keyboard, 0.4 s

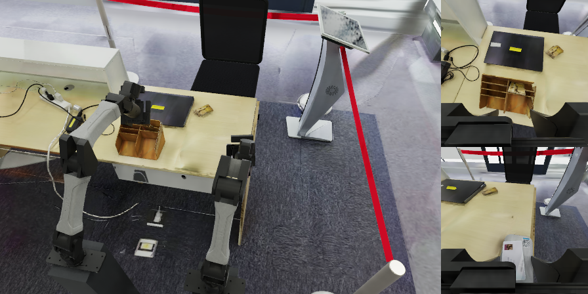R 81 1047 848, -5 53 85, 100 1 5, 72. L -356 904 929, 1 79 61, 100 0 -1, 72. Camera 1087, 0 75 66, 100 0 0

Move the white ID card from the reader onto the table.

R> f9 s1
